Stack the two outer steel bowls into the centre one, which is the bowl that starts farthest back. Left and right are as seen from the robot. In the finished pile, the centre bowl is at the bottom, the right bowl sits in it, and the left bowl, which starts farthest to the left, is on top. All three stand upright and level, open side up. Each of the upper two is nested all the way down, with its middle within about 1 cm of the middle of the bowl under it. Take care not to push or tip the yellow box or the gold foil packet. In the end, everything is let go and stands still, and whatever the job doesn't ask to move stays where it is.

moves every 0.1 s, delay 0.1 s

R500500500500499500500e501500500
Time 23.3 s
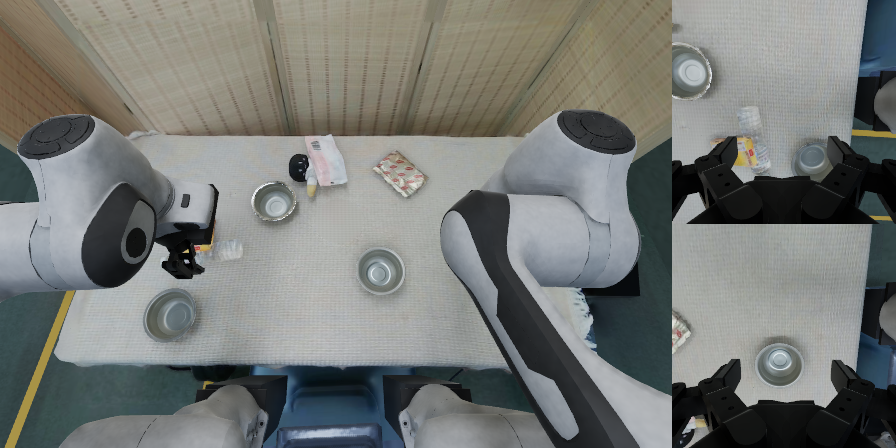C568 R563648298497600499497499400085e564563181 L436649295503600499503499400085e439562178

R500501502501496501500e505500500
R501502504502492503500e511500501
R502503506503489504500e518500502
R502505507503486505500e522499504
R501508509504482505500e526499506
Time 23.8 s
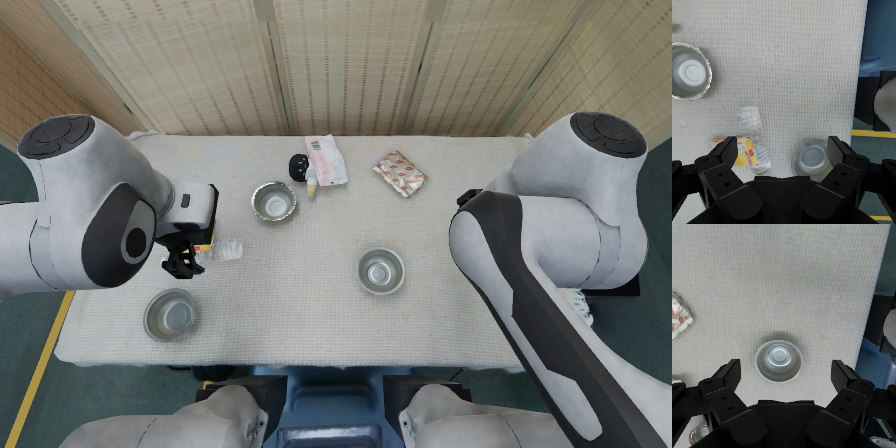C568 R563649299494600501508501400085e567563181 L436649295503600499503499400085e439562178

R501511511505480506500e529500509
R501514511505478506500e532501511
R500516511505476507500e534502513
R499519511506475507500e535502516
R498523511507475507500e534504517
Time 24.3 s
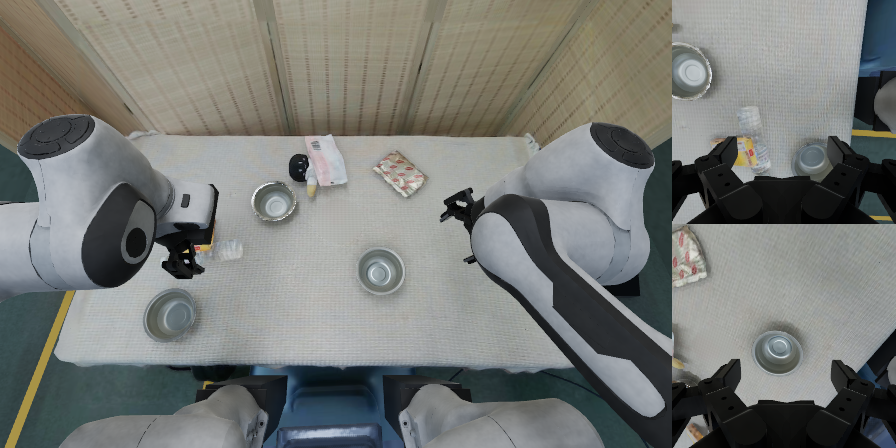C568 R562655305480598504548514413085e583563186 L436649295503600499503499400085e439562178

R496526509507474506500e534505519
R495529508507473506500e532505523
R495531506506474506500e530505525
R495533504506475505500e527506526
R494534503507475504500e525507526
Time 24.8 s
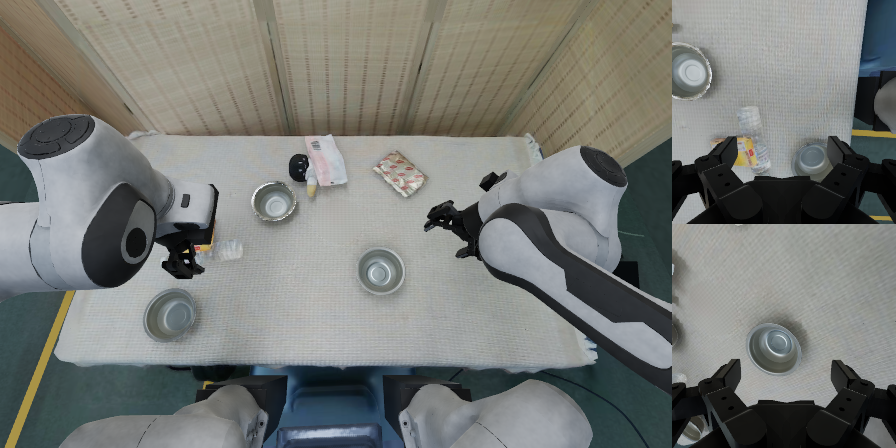C568 R560669308467594503580530448085e598565197 L436649295503600499503499400085e439562178

R493534501507477504500e522507526
R493534499506478504500e518506526
R494532497506479504500e515506525
R495530497505481503500e512505524
R496527496505484502500e510505520
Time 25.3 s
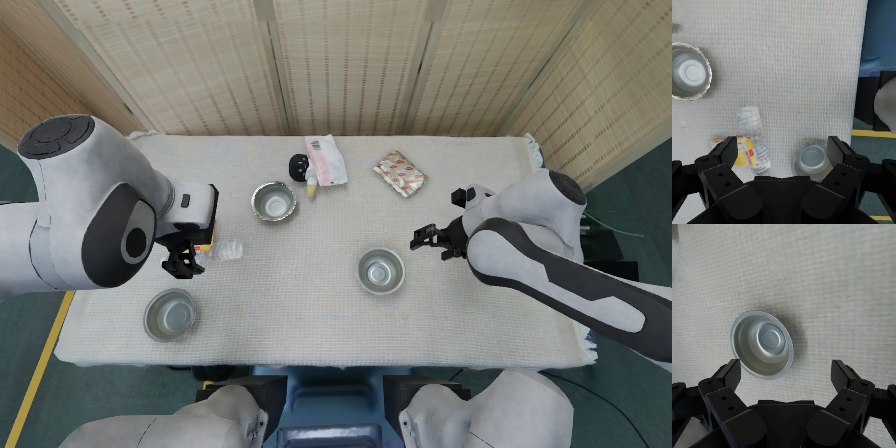C568 R556686307460591498591540489085e608568209 L436649295503600499503499400085e439562178

R496523496504487501500e508505517
R497518496503490501500e506504513
R499513497502492501500e503502510
R501508499502495501500e501501506
R501504500e500500503
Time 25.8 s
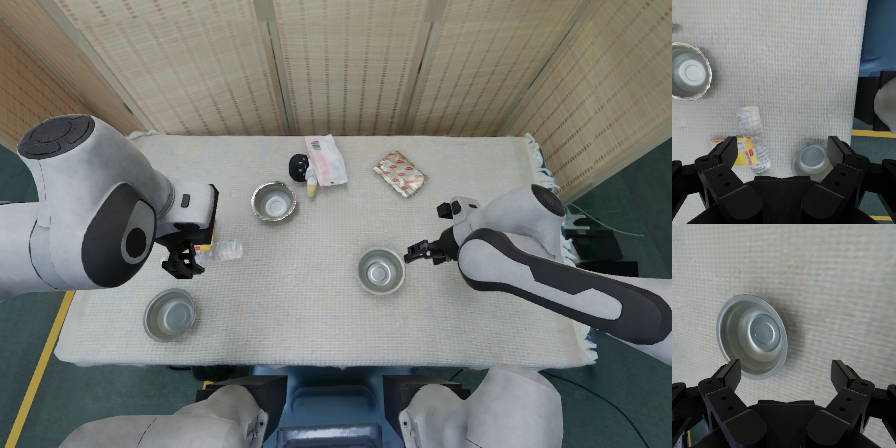C568 R554695305458590495590543509085e611570217 L436649295503600499503499400085e439562178

hold
hold
hold
hold
R496508501500500499460
R491516502500500499460
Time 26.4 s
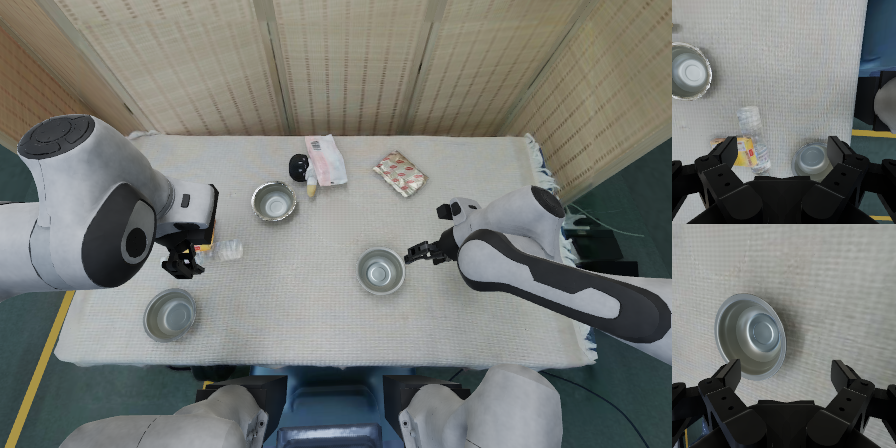C568 R554696305458590495590543511083e611570218 L436649295503600499503499400085e439562178

R487523502500501499460
R487525502500501500463
R490523501500500500473
R491520500500500500483
R494514501500500500492
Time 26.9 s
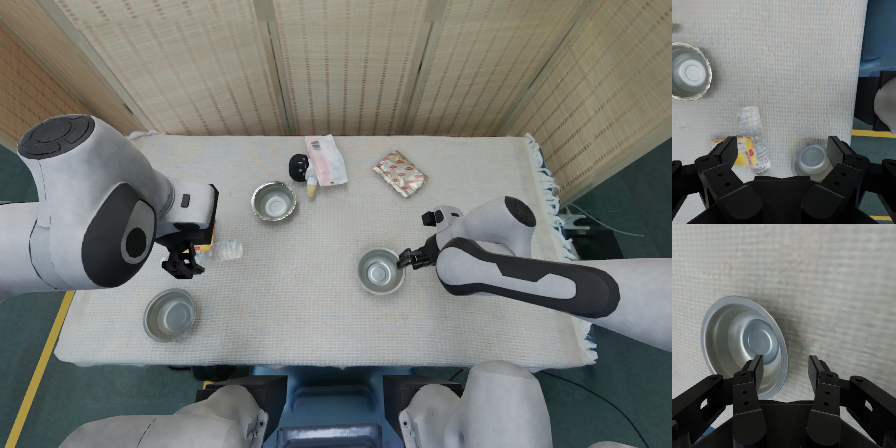C568 R548707305458591495590542510040e609570231 L436649295503600499503499400085e439562178

R496510501
R498506500500500500464
R499503501500500500464
R500501500500500500467
R500501500500500500477
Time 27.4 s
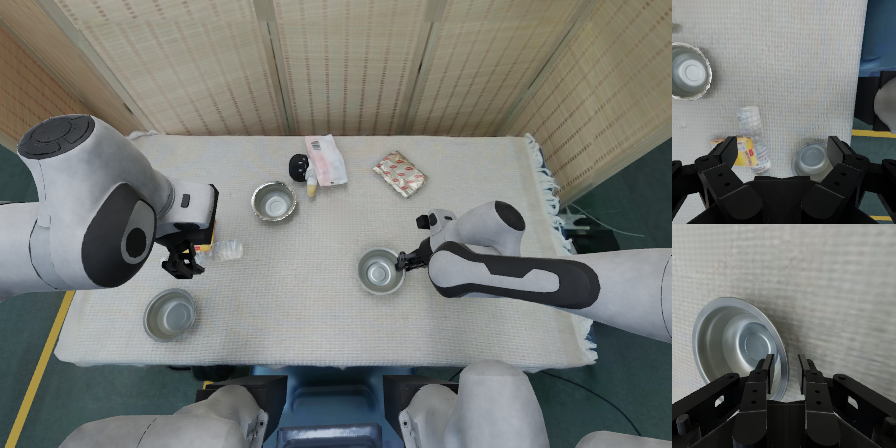C568 R547710305459591495590542510023e608571236 L436649295503600499503499400085e439562178

R500500500500500500487
R500500500500500500491
R500500500500500500491
R500500500500500500491
R500491500
R500482500
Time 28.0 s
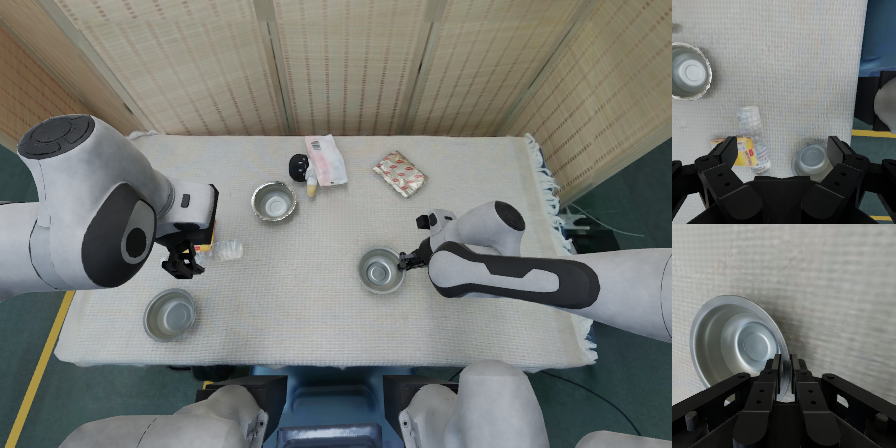C568 R547710305459591495590542510009e608571235 L436649295503600499503499400085e439562178

R500471499
R500467498
R496465500
R494465502
R486469506499501500491
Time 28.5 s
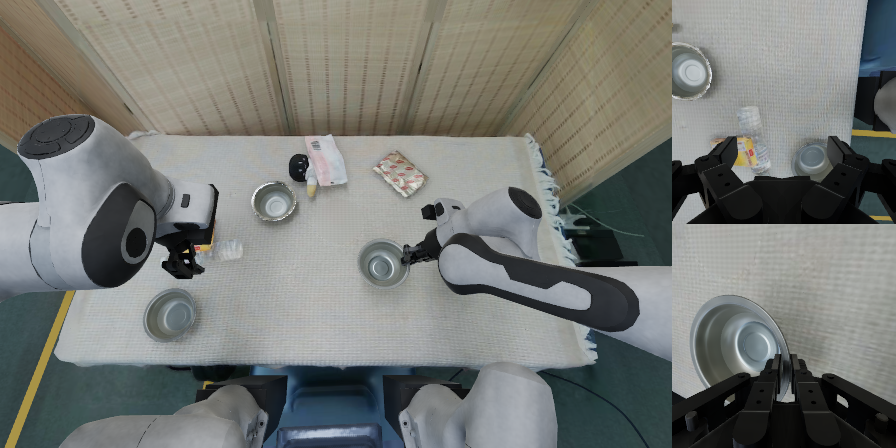C568 R546696305459591496590542510009e609569223 L436649295503600499503499400085e439563178

R482472510499502500491
R476480513500503500491e498499507 L492504495501501500460
R474484515500504501491e496498513 L484509489501503499460
R472491516500505501491 L475514484503506499460
R471494518499505500491 L473515483505508498464
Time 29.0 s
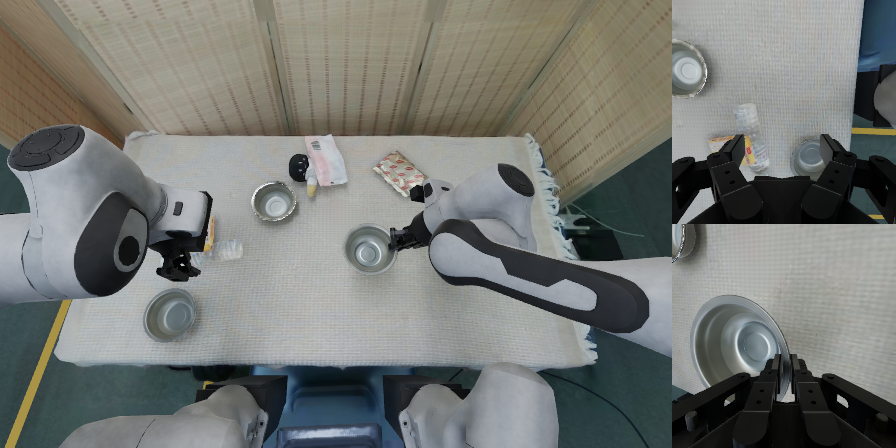C568 R536685311458591498591542505009e607568223 L432651293504600500500500400067e439564175

R470498518499504499491 L473514483506510498474
R470499519500504500491 L473514482506511498484
R472500519500505500491 L473514483506512498493
R473501518500505500491 L474514484506512498500
R470500519500505500491 L473515483506511498500
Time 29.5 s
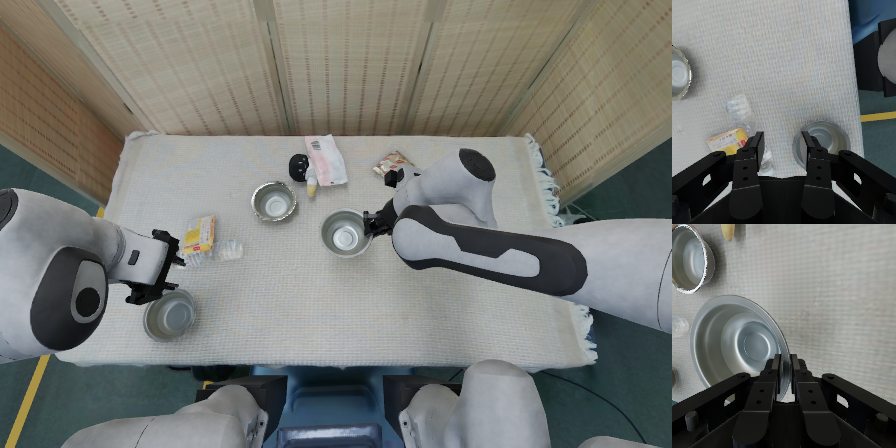C568 R522684319458591501591542498009e599565234 L420658285507599508483509402036e438571164

R470500519500505500491 L473514483507511498500
R472500518500505500491 L473515483507511498500
R472500518500505500491 L473515483506511497500
R471500519500505500491 L473515483505511498500
R471501519500504500491 L474514484506512498500
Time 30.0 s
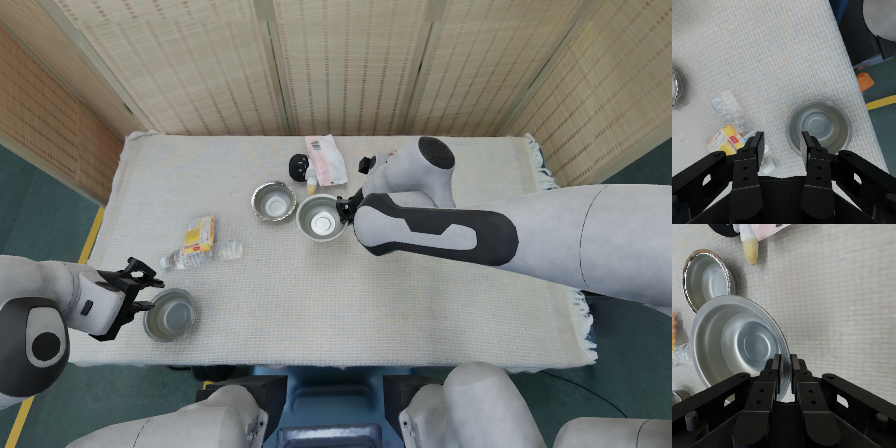C568 R507684328459591505590542490009e587564244 L407665276514598517464521409036e440578155

R471500519500504500491 L474515484506512498500
R471500518500505500491 L475516483506511497500
R471501519500505500491 L474517484506511498500e492504496
R471500519500505500491 L473517484506511498500e488502498
R472501519500505500491 L474519485506511498500
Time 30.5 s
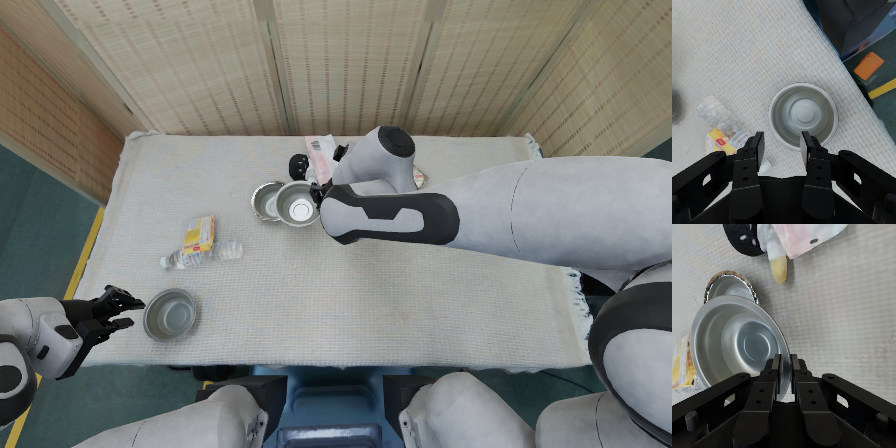C568 R491684337459591508589542482009e575566255 L394673266522594524445533423036e439581153

R472502519500505500491 L475520485505511498500
R471504518500504500491 L476523487505511498500
R471504518500503500491 L478523488504510498500
R483503512 L485515493502505499500
R487505510500501500491e502513517 L490514495501502500500
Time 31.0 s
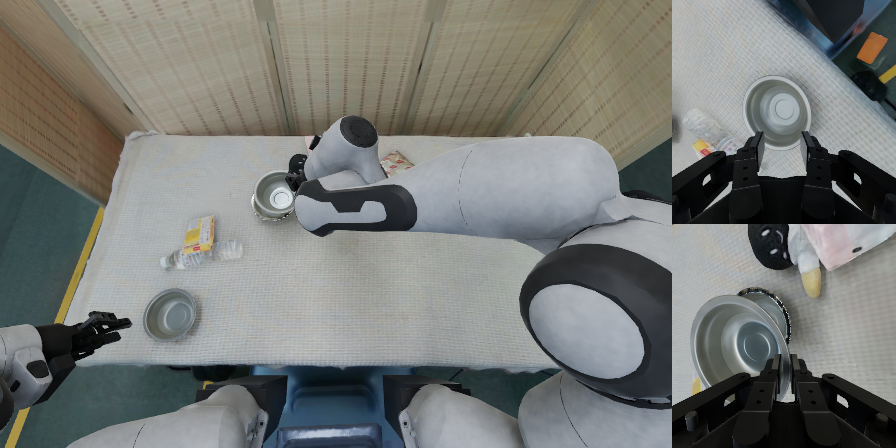C568 R476685346460591511588542476009e567571264 L383683259531591528434541437036e431580154

R487506509e504515518 L492516496501502500500e486500503
R483507511500501500491 L490521494e483500504
R488504508 L492513497
R493503504 L495509499
R496506502e509511511 L498510498
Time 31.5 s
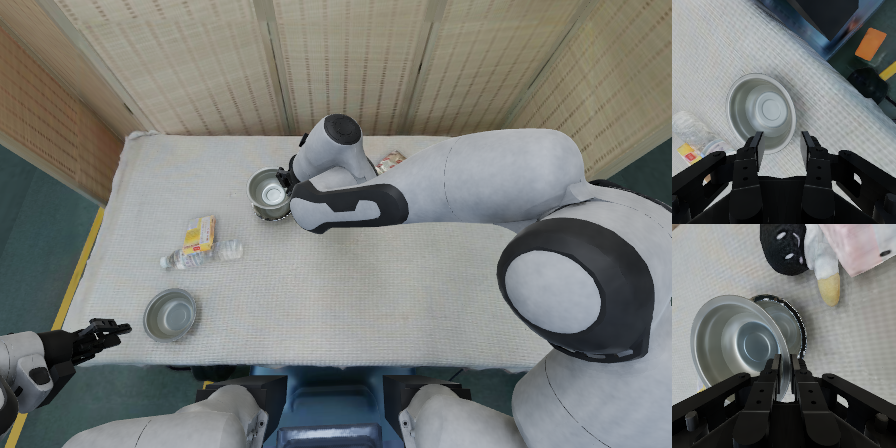C568 R471688349460591512587542475009e566576271 L379690257532591528433543440036e425580155

R497508503e512514514 L498511499
R497507504 L498510500
R497504503 L498509500
R494503500 L498509499
R495505502e506510509 L498509499e492503500
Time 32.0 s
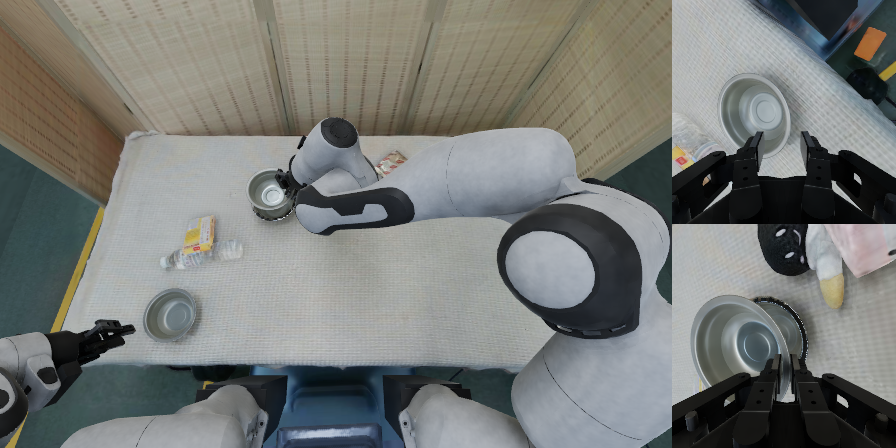C568 R469692350460591512587541475009e568581275 L379694257532591528433542440036e422578158

R498504503e512512510 L498506499e494504498
R499501502 L498503500
R500498500
R497496498
R499498499
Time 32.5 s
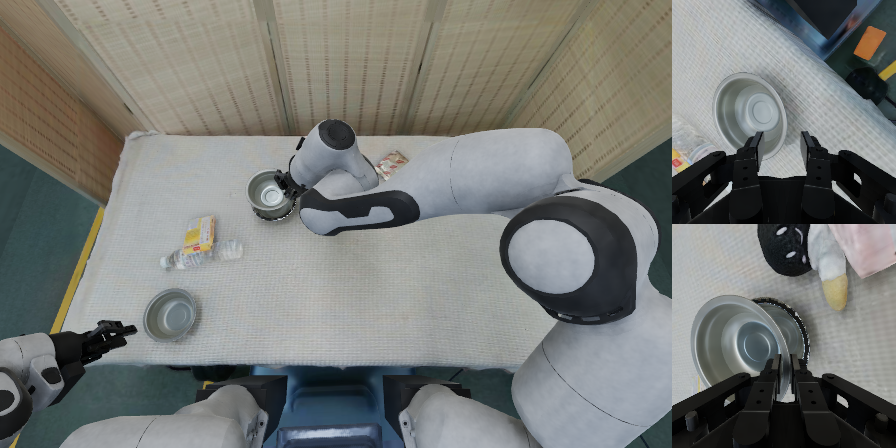C568 R468694351460591512587541475009e570584278 L379696257531591528432542440036e420579158

hold
hold
hold
hold
hold
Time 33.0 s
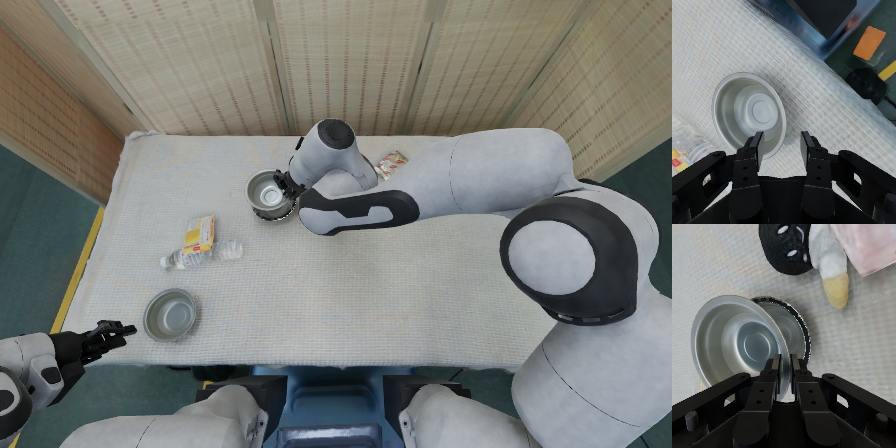C568 R468693351460591512587541474009e570584278 L379696257531591528432542439036e419579158

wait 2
R501510499 L503508501
R502521498 L505515502
R501527499500500501491 L507522505
R499525500e506521515 L508524507
R499516502e509519513 L507521506
R499511503 L506518506501501500500e480502508
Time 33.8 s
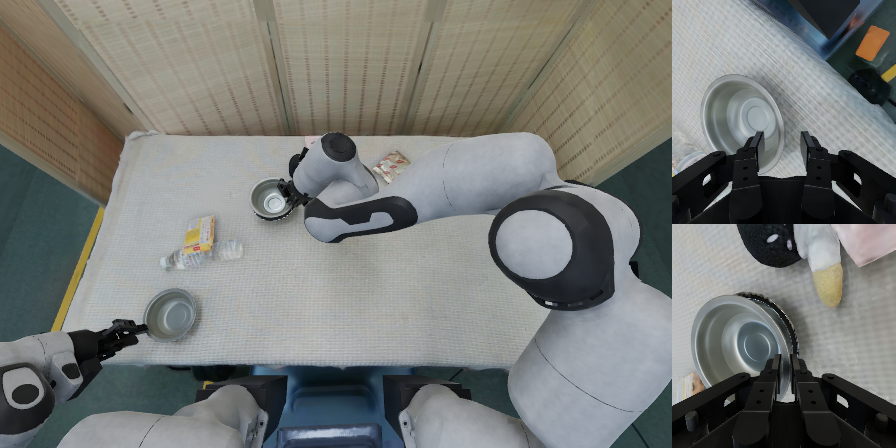C568 R469702350460591511587542474009e570588281 L381704258532591528432542439036e414577162

R499505502499501500514 L503512503e486505503
R498500500499500500514 L502509503
R501494500500500500514e511505501 L501504503500499500464
R504490500500500500506e516504500 L501503502500500500464
R503488501 L500502500500500501468
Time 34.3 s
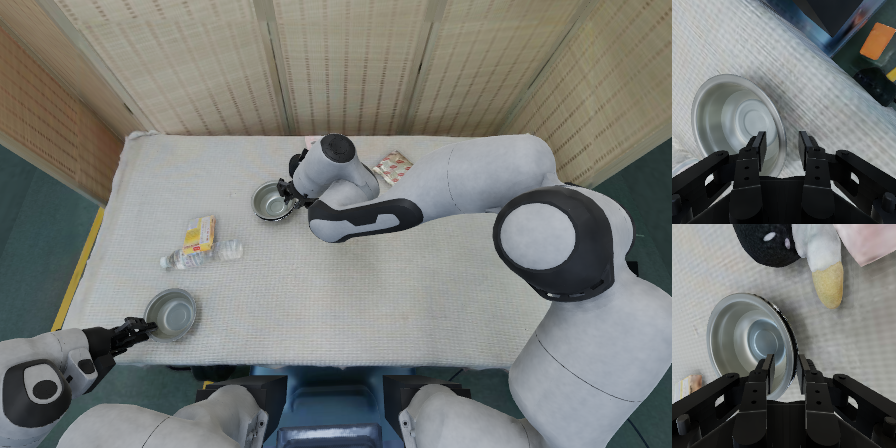C568 R469703350460591511587542474023e573592283 L383710260532590528432543440027e407578165

R499489500 L499501499500500501478
R492498499 L500500499500500500488e501504494
R492508502 L501500499500500500491e501505493
R495515503e502518511 L501500499500500500491
R497514503e506520511 L500500499500500500491
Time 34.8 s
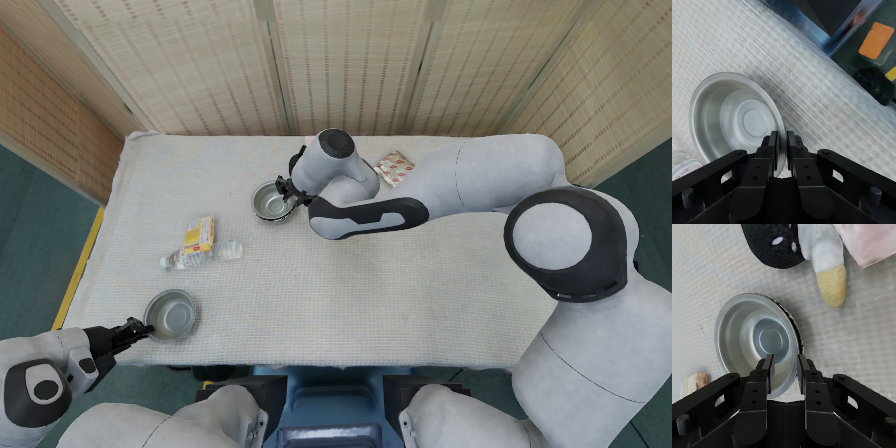C568 R468702350460591510587541474023e575592283 L383710260532591528432542440009e407579164

R501508502 L500491500
R501502501 L500481500
R501491498 L500469500e529508475
R506484497e514497495 L501464500e532513470
R513475496500500500540e521492490 L504463504
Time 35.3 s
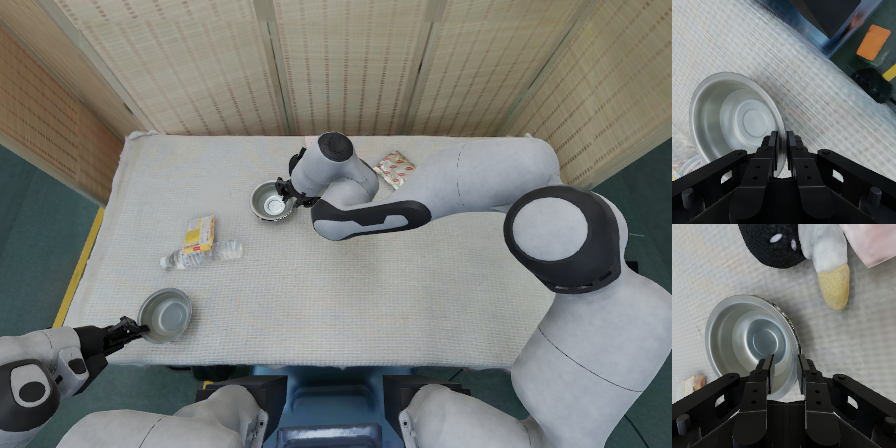C568 R467703351460591511587542474023e577596285 L383704260532591527431541440009e412579161

R516471495500500500540 L506464507
R517472494500500500540 L511468515
R517472492500500499540 L513471519
R521475492500500500540 L518479523501498500491
R525478492500500500532 L520484526
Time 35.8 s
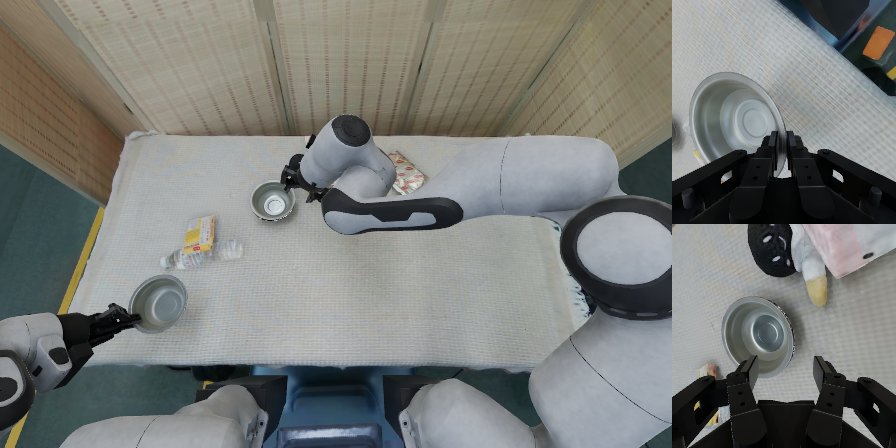C568 R476688349460591512587542474057e587589277 L387687266532591527432542440009e420584153

R527481492499500500523 L521490528e483501505
R527482491499500500514 L520492530500498500491e478499509
R528484491500500500505 L520496530
R530486490 L520498529500498500491
R531488490 L520500528
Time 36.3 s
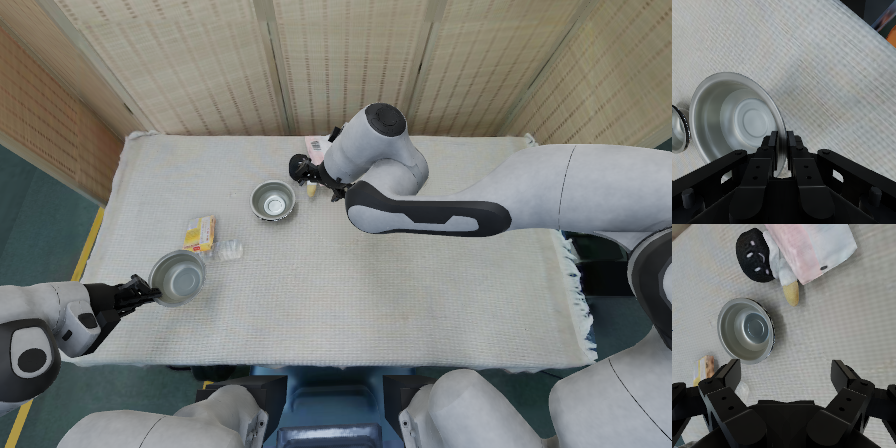C568 R488679346460591511587542474085e598584268 L397683279531591528433542439009e413583156

R530488490 L520498530501498500491
R531490491 L520498530
R530490490 L519498529500497500491
R530490490 L520498529
R531490491 L520498530
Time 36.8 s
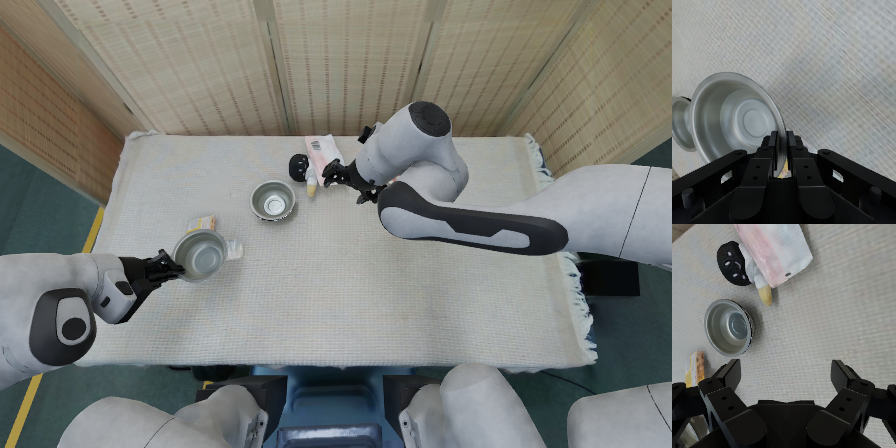C568 R504673342460591512587541474085e609582256 L408684292531591529435542437009e404576170

R530490491 L520498530500498500491
R528491491 L520498530
R515494494 L520499530501498500491e490492536
R504498498 L520499530e491493537
R496500500 L520499530501498500491
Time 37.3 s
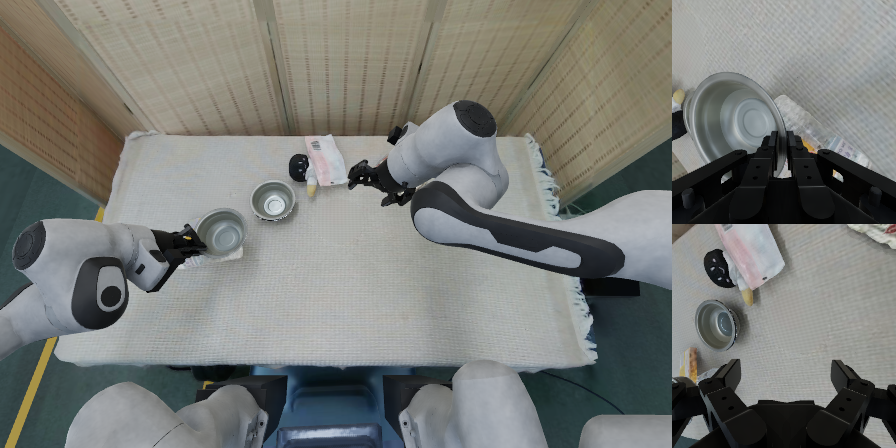C568 R519669338460591511587541474085e618583244 L419684308530591530436542435009e399569190

R498500501 L519499530
R501500502 L521499531500498500491
R501500502 L521499530
L520499530500498499491
L521499530500497499491
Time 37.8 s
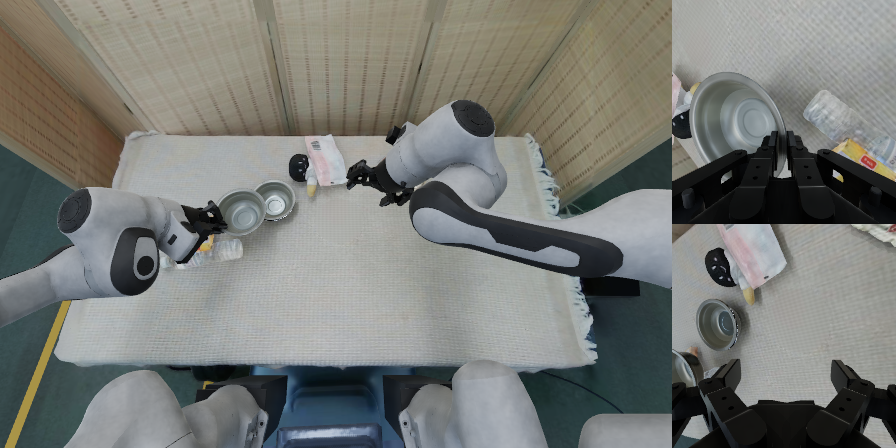C568 R518669338460591511587542474085e618583244 L430684323528591531438542434009e399565209

L521501530
L521502529
L512502518
L509502516
L508504515
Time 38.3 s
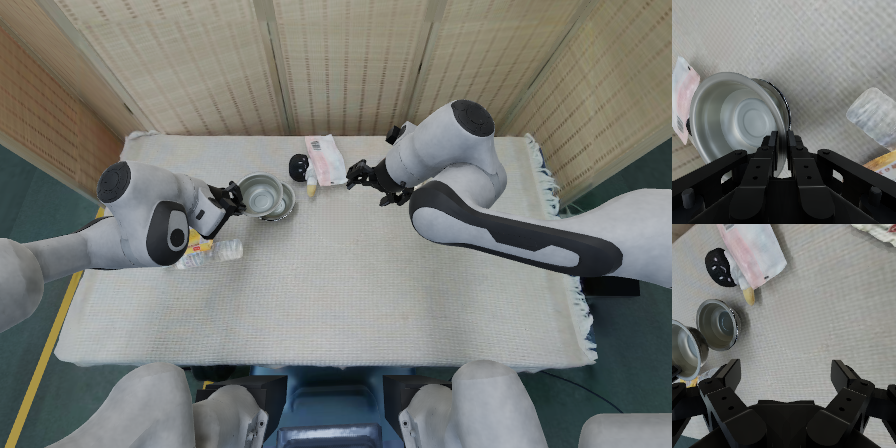C568 R518669338460591511587542474085e618583245 L438685335528591531439542433009e404563225

L513504518
L511502513
L505505508
L503508506
L504508506
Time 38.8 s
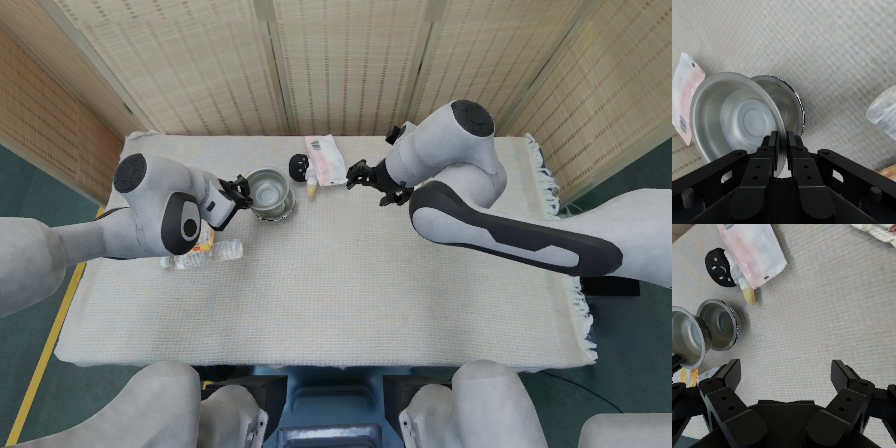C568 R518669338460591511587542474085e618583245 L442687341528591531439542433009e406564232

L505505506
L503505505
L504505505
L505505505
L504503504
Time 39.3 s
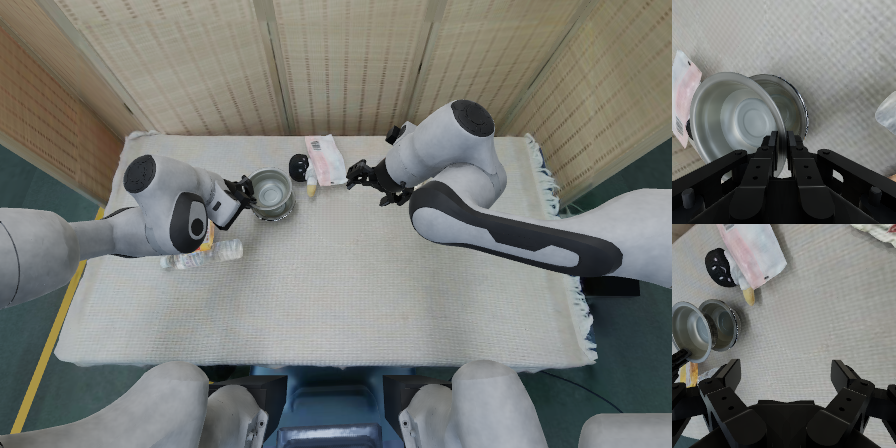C568 R518669338460591511587542474085e618583245 L443690343528591531439542433009e407565237

L502501502
hold
L502500501
L502500501
L502500501
hold
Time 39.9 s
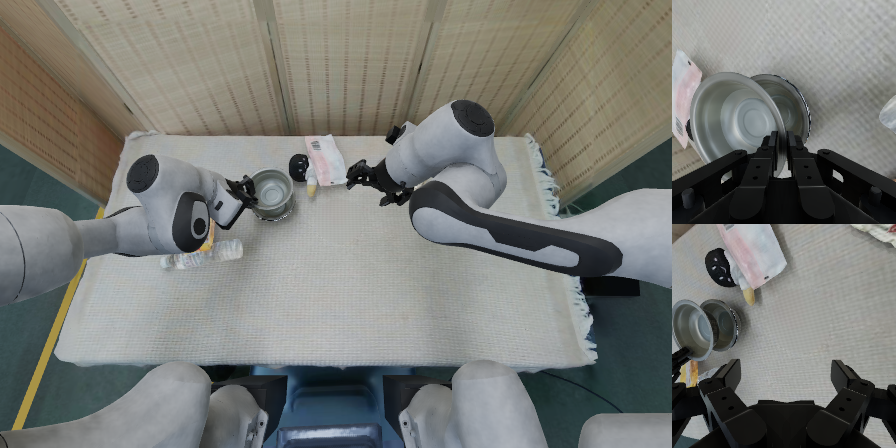C568 R518669338460591511587542474085e618583245 L444691343528591531439542433009e407565238

hold
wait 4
L499508499
L498515497500499501491
L498521497
L498521497500499501491
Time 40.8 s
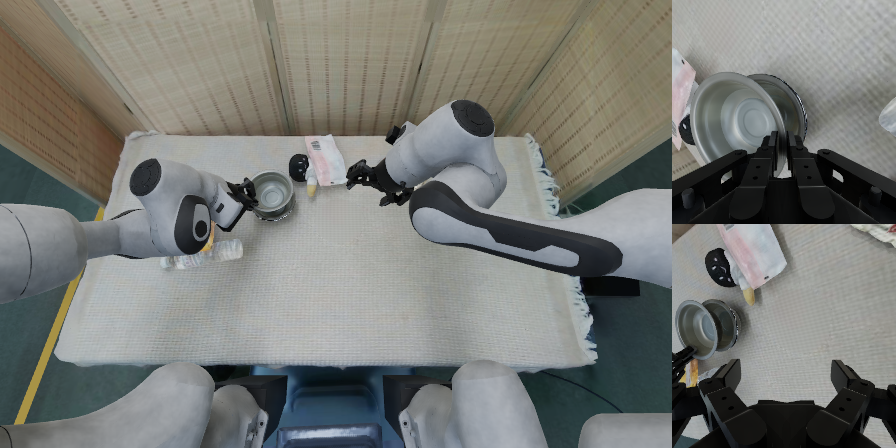C568 R518669338460591511587542474085e618583245 L443695343528591531440542432009e406567240

L498519499
L499516501499500501491
L500510502
L500507502
L499503501500499500514
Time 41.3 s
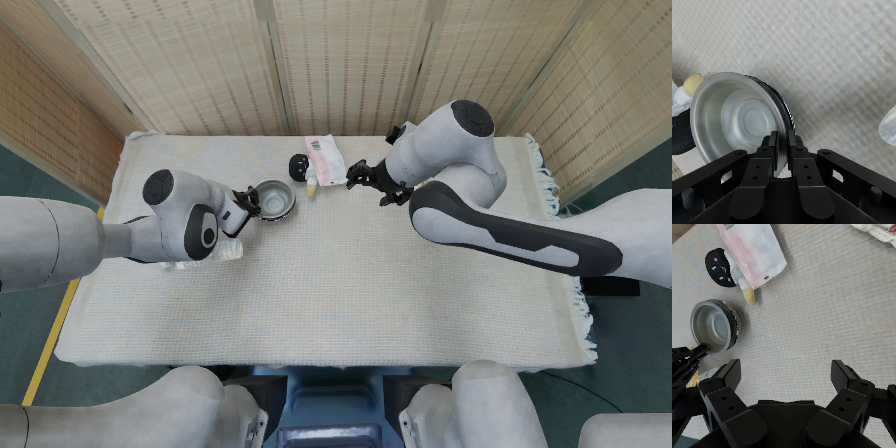C568 R518669338460591511587542474085e618583245 L443703342527592530439540431009e407569247

L499501500500499500514
L498493499500500500514
L497488497500500500512
L498484498
L502485501
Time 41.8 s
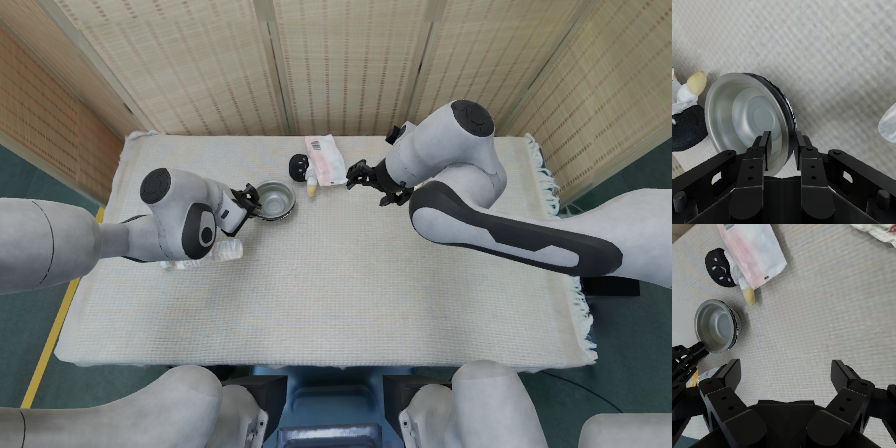C568 R518669338460591511587542474085e618583245 L442701342527591530440540431023e406569246

L507495504
L505506505
L502513503
L501512502
L499507501
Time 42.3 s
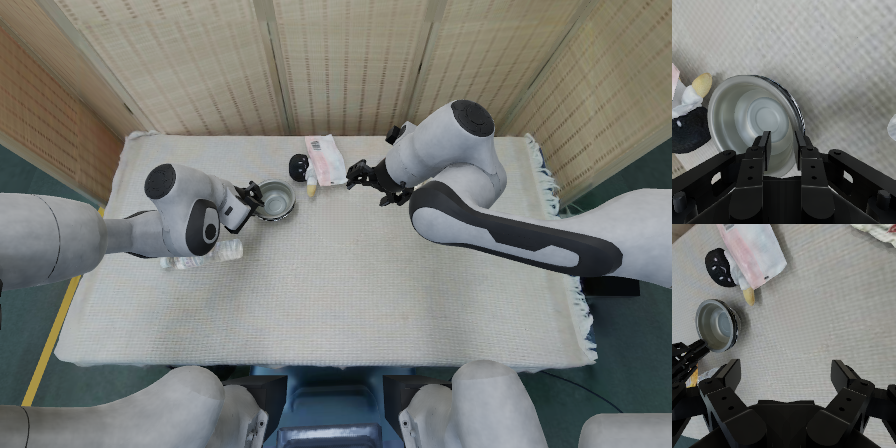C568 R518669338460591511587542474085e618583245 L445701344527592530440540431023e408569247

L499502501
L499493498
L496487496
L491475491500500501540
L489468487500500501540
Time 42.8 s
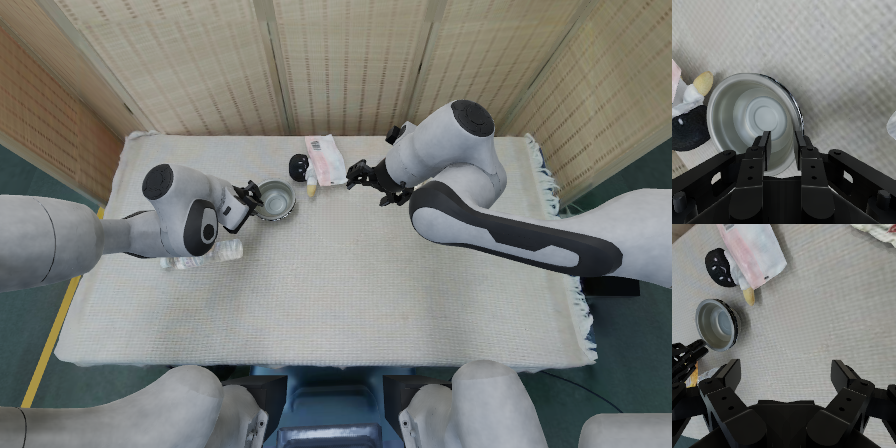C568 R518669338460591511587542474085e618583245 L444699344527591530440541431025e407568244

L488462484499500501540
L488461483499500500540
L488461484499500500540
L490462484500500500531
L493470487500501500522
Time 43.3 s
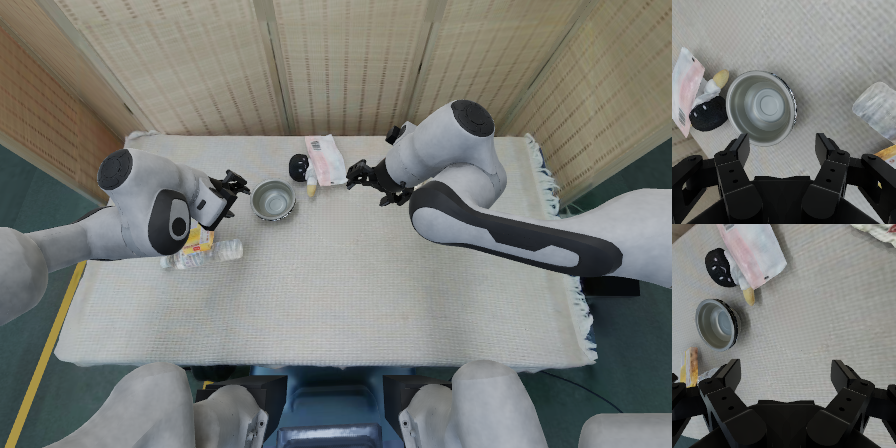C568 R518669338460591511587542474085e618583245 L438680338526592531440540431068e407562224

L494478489500500500512
L498492493
L501499496
L501503498
L501502499
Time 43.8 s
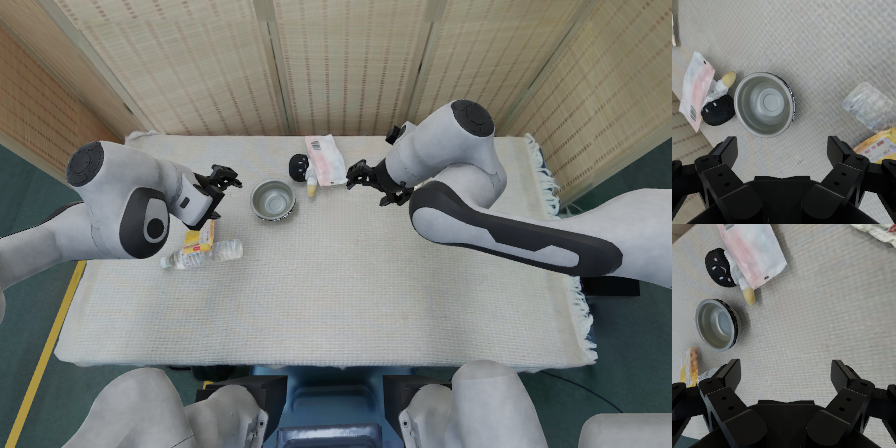C568 R518669338460591511587542474085e618583245 L436672334526591531440541431085e404562214

L500502499
L500502499
L500502499
hold
hold
hold
